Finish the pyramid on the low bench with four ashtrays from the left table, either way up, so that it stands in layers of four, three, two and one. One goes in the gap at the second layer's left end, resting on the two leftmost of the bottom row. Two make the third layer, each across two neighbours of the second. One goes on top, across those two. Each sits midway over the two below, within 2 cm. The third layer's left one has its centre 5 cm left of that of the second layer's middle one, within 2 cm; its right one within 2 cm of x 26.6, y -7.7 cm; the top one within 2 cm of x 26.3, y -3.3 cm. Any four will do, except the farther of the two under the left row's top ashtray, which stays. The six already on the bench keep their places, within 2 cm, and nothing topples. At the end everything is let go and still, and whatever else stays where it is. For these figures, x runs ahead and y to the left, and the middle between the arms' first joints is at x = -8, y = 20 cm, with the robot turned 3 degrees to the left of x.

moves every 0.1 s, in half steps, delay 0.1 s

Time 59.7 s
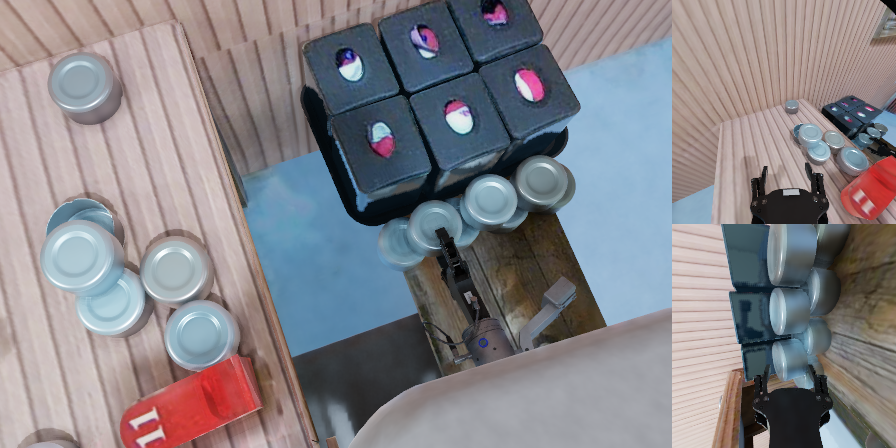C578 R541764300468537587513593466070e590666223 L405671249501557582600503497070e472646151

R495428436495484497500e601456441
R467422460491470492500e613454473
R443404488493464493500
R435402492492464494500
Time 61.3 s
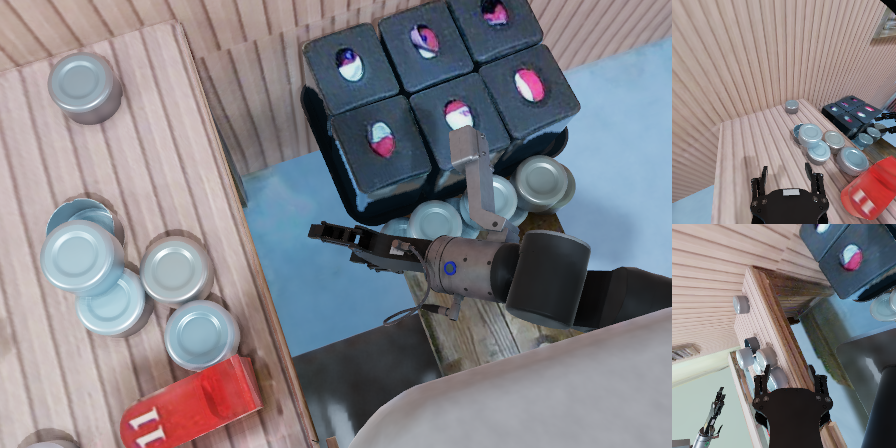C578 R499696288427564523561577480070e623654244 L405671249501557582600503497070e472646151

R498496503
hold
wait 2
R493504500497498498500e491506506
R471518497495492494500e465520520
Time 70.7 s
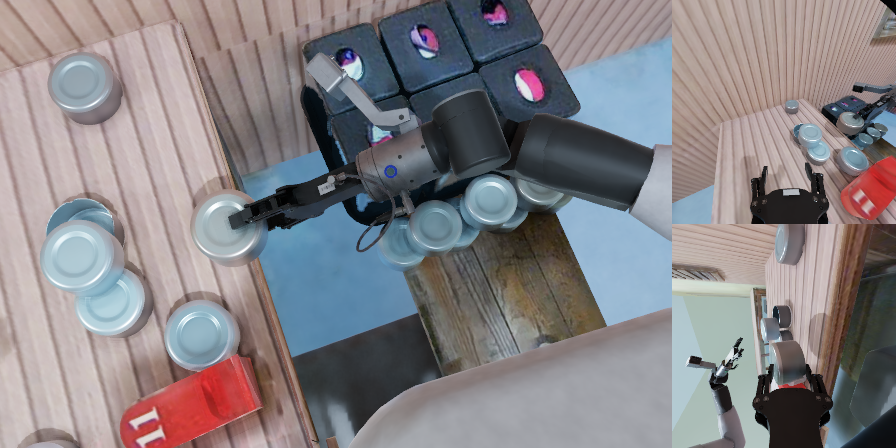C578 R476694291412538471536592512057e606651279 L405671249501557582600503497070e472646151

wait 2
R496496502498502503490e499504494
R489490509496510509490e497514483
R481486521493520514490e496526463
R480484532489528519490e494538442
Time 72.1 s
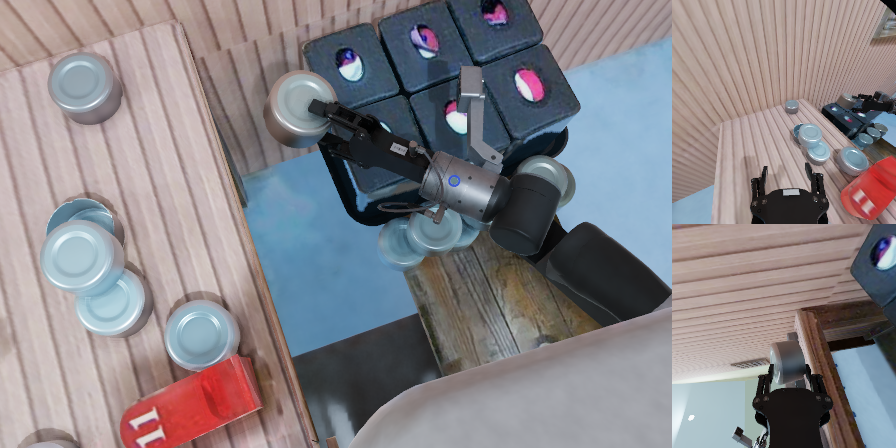C578 R499700326413510549501598481056e604664235 L405671249501557582600503497070e472646151

R749636487486568478490e499468364
R749624452488560472490e497458377
R732604434487552469490e498454394
R696578423489540473490e496456415
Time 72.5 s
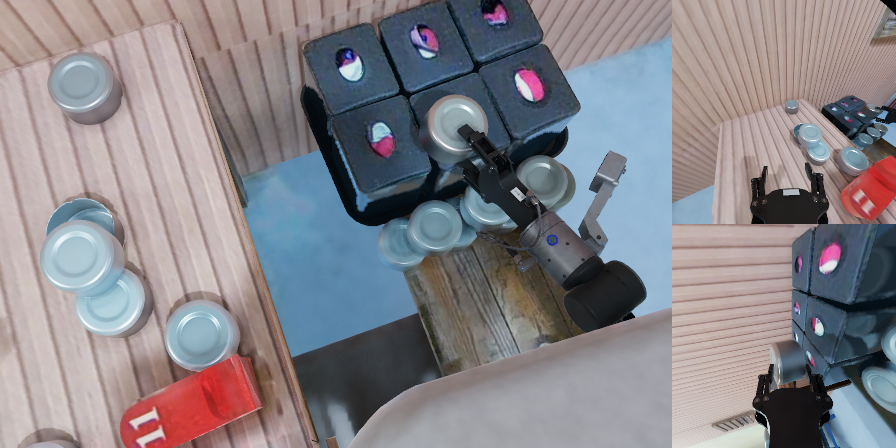C578 R547723324446525580505596473056e603659210 L405671249501557582600503497070e472646151

R650552430491528477490e497464437
R592532451494516484490e497476462
R537514477497506493490e499490484
R507504493
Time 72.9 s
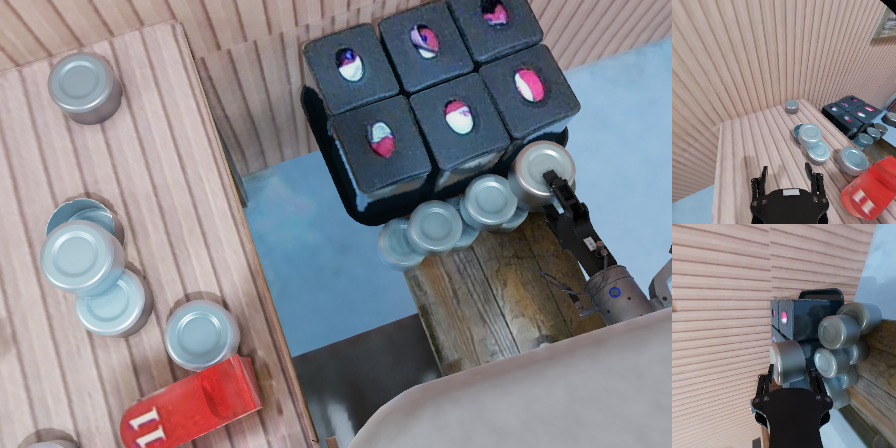C578 R573732314465535587513594468056e603653199 L405671249501557582600503497070e472646151

hold
hold
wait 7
R499512502
R497522505
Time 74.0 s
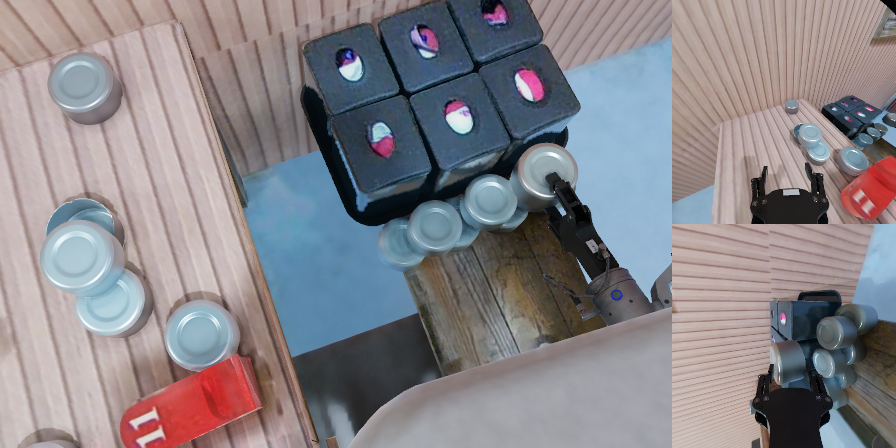C578 R574733313465535587513594467056e603653199 L405671249501557582600503497070e472646151

R493528510502500501490
R494526513e510516531
R495528511e512514532
R493526510
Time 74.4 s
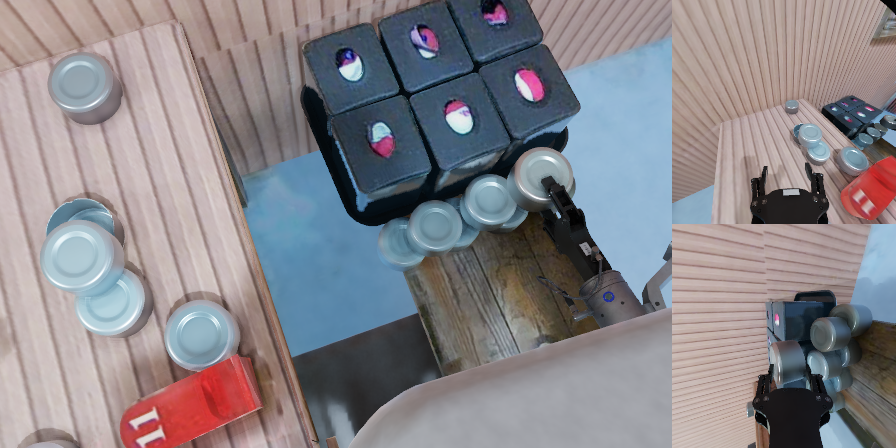C578 R574739314466535587513594468056e602655203 L405671249501557582600503497070e472646151

R493522510502500501490
R495522511
R495526511
R492526512e502516533
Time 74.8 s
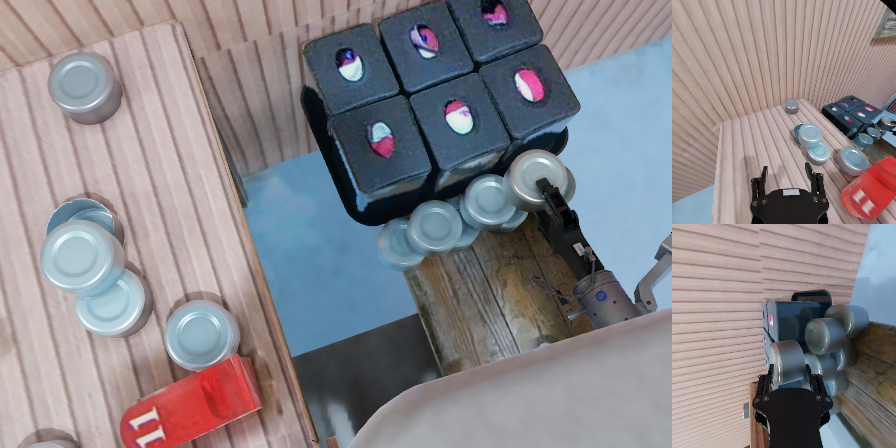C578 R573744315466534587513594468056e602658207 L405671249501557582600503497070e472646151

R492526512502500501490e502516536
R492526512
R494528513502500501490
R495522511
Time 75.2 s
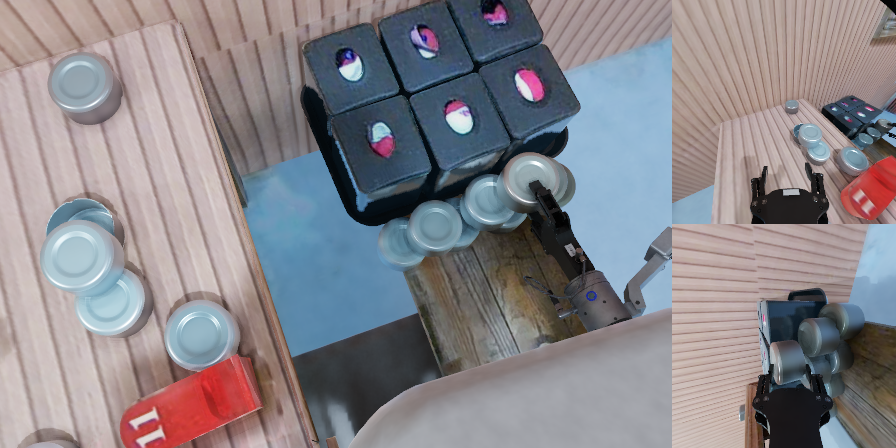C578 R572750316466534588512594469056e602660213 L405671249501557582600503497070e472646151

R496518509
R495516507
R495512507
R495510504
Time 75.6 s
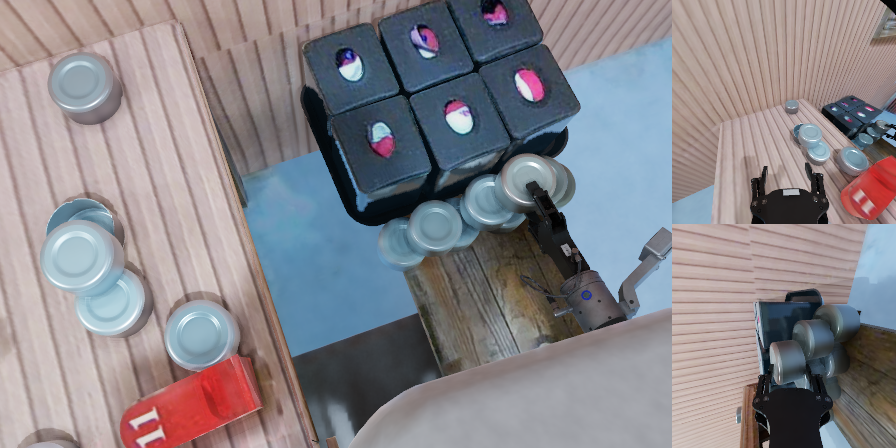C578 R573753317466533588512594469056e600662217 L405671249501557582600503497070e472646151

R495506504
R495504504
R495500504502498501515
R495500504502498501515e508500510
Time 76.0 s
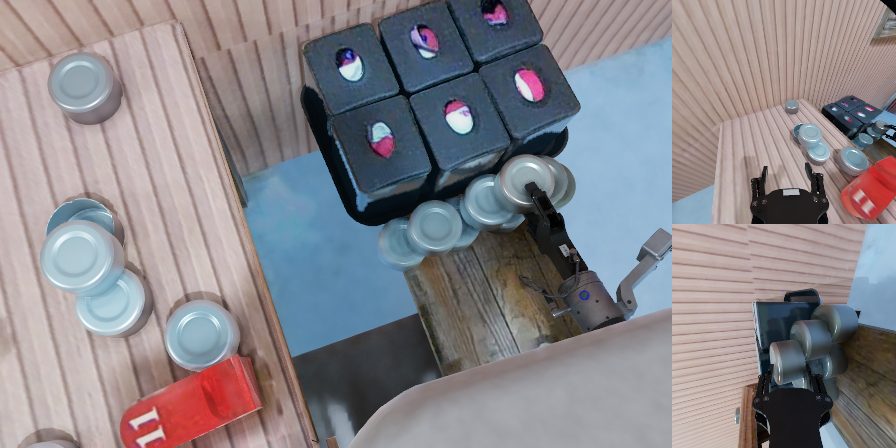C578 R573755317466533588512594469056e599663219 L405671249501557582600503497070e472646151

R496500502500500500513
R498500503
hold
hold
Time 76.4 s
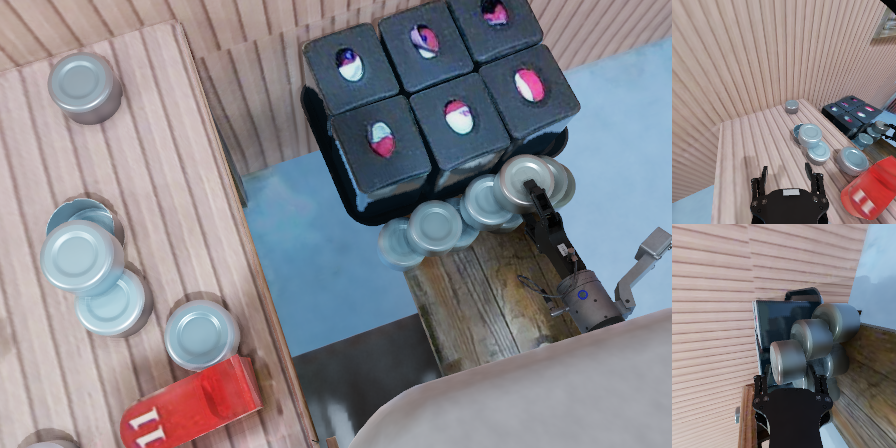C578 R572755317466533588512594469069e600663219 L405671249501557582600503497070e472646151

hold
R505490486
R511478474
R518460445
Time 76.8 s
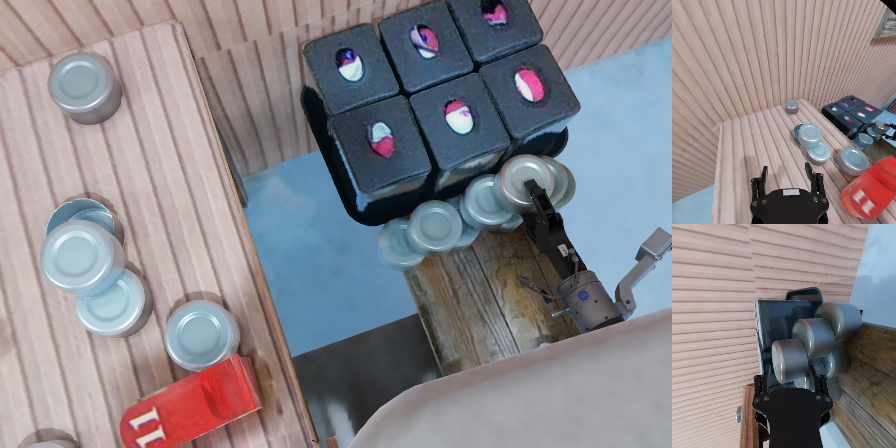C578 R572754317466532588511595470069e600663219 L405671249501557582600503497070e472646151

R524444427
R488438433496486495500
R449438451492472490500
R419430469492466490500
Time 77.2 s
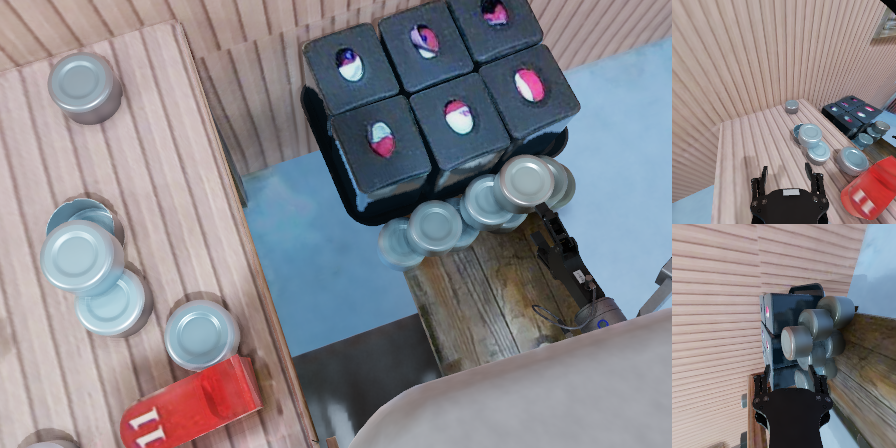C578 R571743305461535585516594469070e608654204 L405671249501557582600503497070e472646151

R408430471491464492500
R404430473493464493500
R405432476494466491500
R403432475493466493500
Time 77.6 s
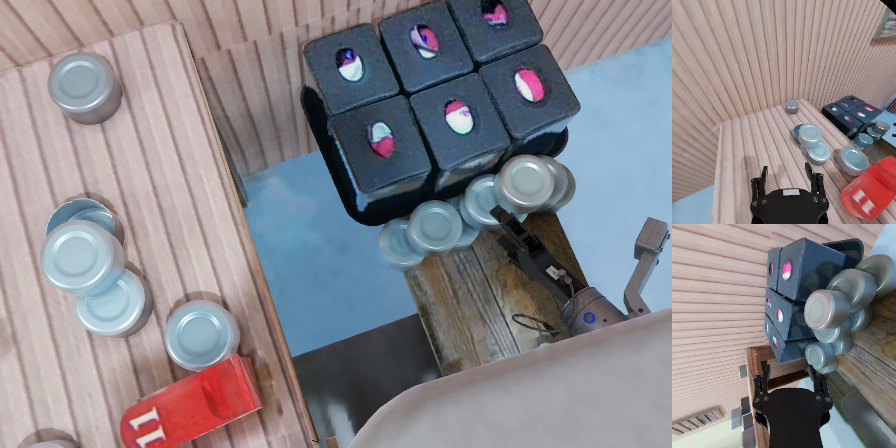C578 R553730300444544571531590469070e616646200 L405671249501557582600503497070e472646151

R403428475493464493500
R405428476494464491500
R404428478494464491500
R402426481493466493500
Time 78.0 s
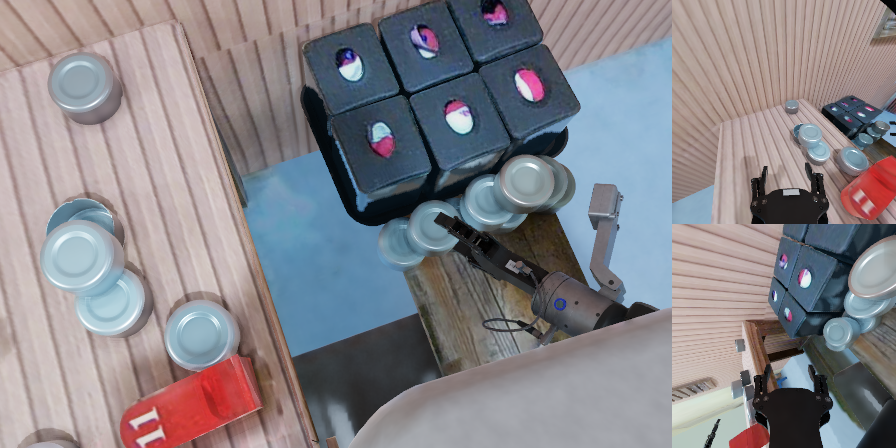C578 R534718294433552552545585472070e621645203 L405671249501557582600503497070e472646151

R401424485495466494500
R401424485495464494500
R401424485495464494500
R399420489496466495500
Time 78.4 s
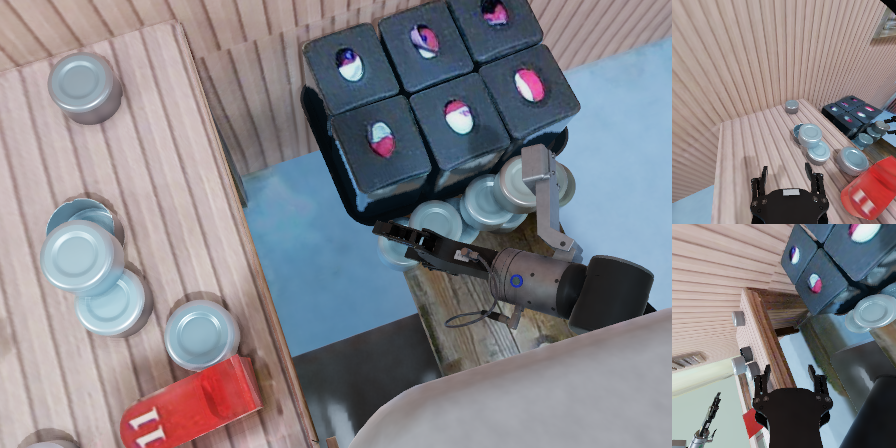C578 R516706289426561530557579479070e619651212 L405671249501557582600503497070e472646151

R399420489496466495500
R436444498501480498500
R473470508505494503500
R497496501
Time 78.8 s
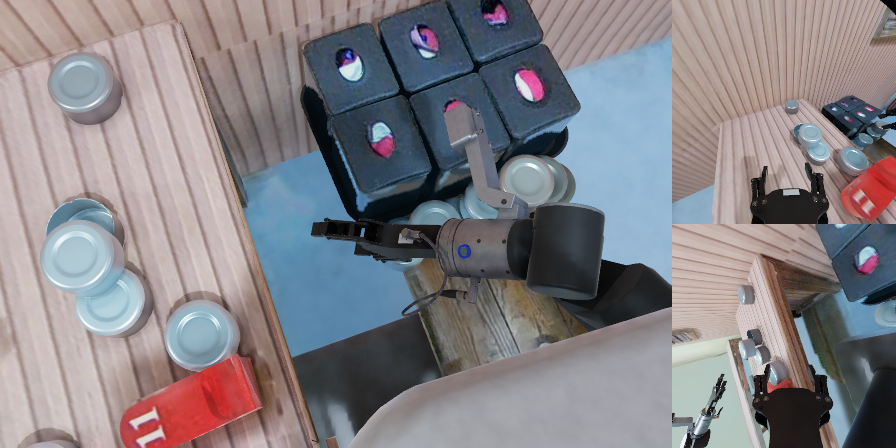C578 R501694287424564515563577488070e611660224 L405671249501557582600503497070e472646151

hold
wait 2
R486500495498498499500e492506509
R456500482496492499500e477516530
R418496468492486497500e455528559
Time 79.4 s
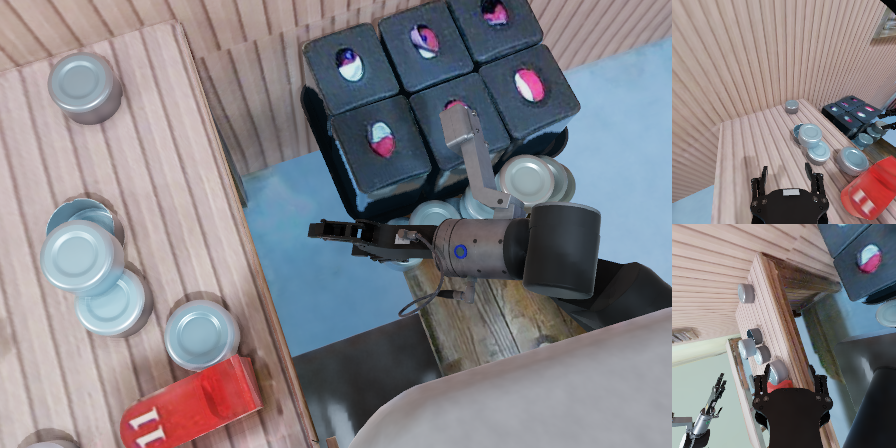C578 R499694286424564513563577488070e609661226 L405671249501557582600503497070e472646151

R391494450492476494500e434532586
R383490434495468489500e420528605
R396496426502464479500e414516615
R417502426508462474500e412502617
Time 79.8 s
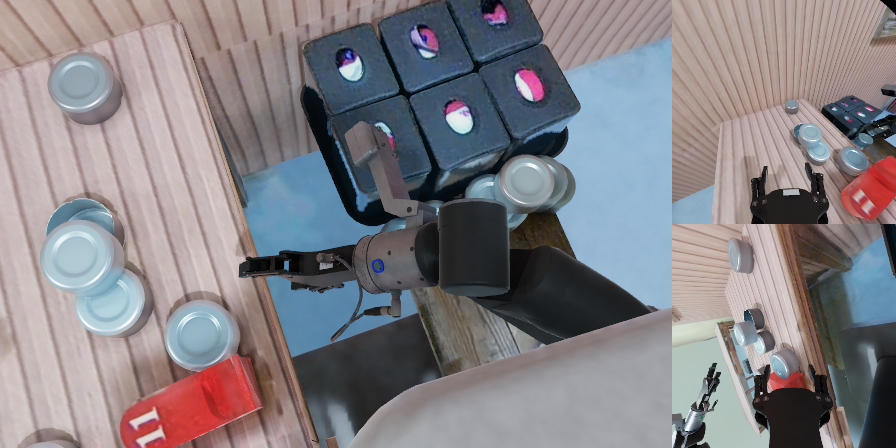C578 R482695276427569499569572492070e599666239 L405671249501557582600503497070e472646151

R444508440512464472500e422490607
R471512461515472474500e437484585
R487508484511484484500e461486553
R495502494506494495500e484494523
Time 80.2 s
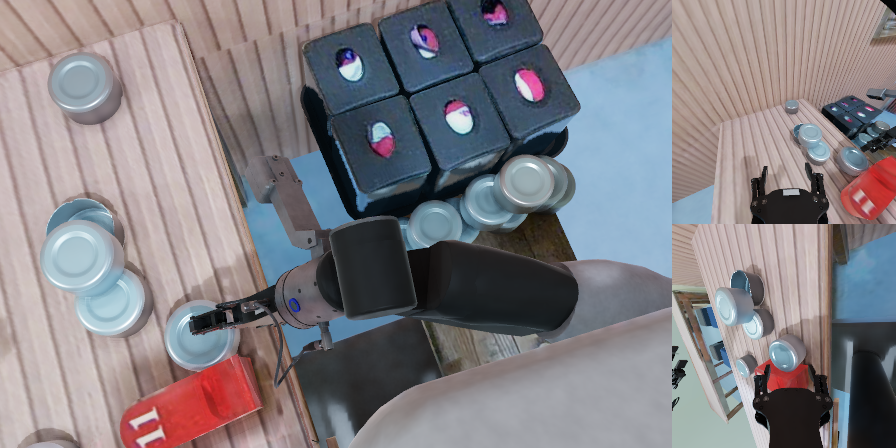C578 R471697263444582488581557514070e584665259 L405671249501557582600503497070e472646151

R499500502
hold
hold
hold
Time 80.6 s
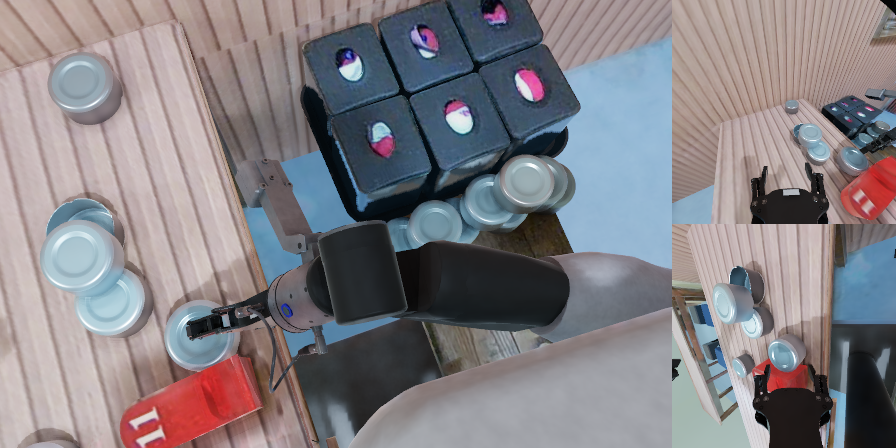C578 R470698263447584489582555517070e582664262 L405671249501557582600503497070e472646151

hold
R494510498
R491522496
R490530493e496492524
R493520493e499488533
R496522502
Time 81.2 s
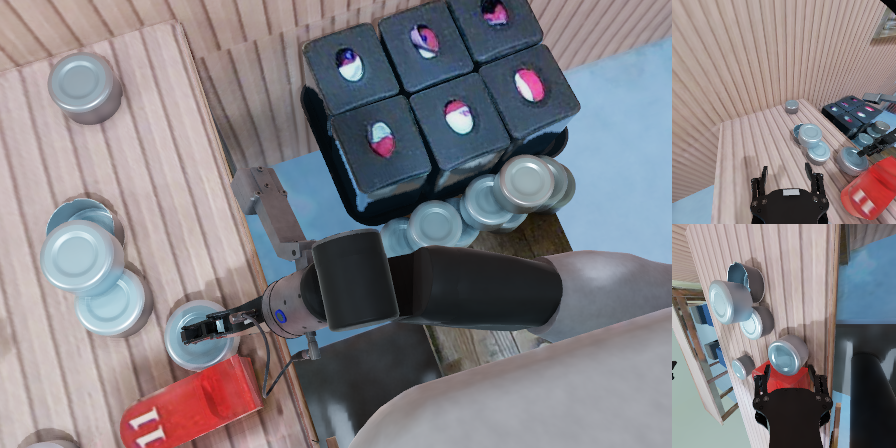C578 R468701261446583488581556517070e582664264 L405671249501557582600503497070e472646151

R493526503
R494528498
R496522495e496492519
R499522494e499490523
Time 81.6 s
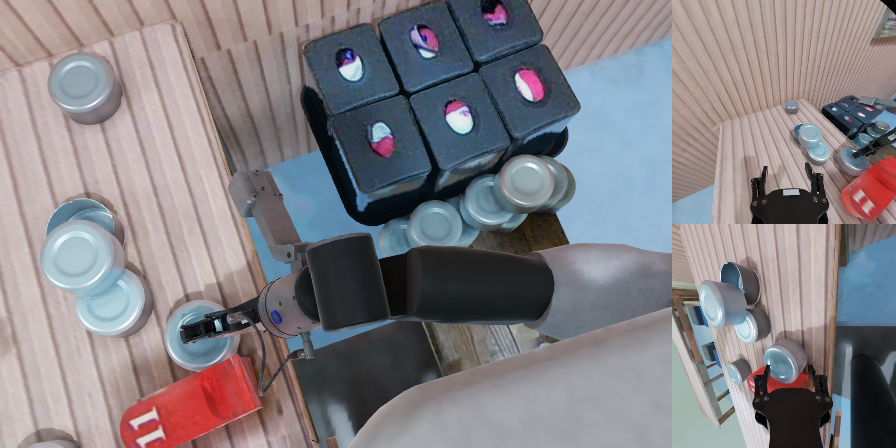C578 R467705262446583489582555517070e582663266 L405671249501557582600503497070e472646151

R502524504
R502522504
R513514506
R525512513
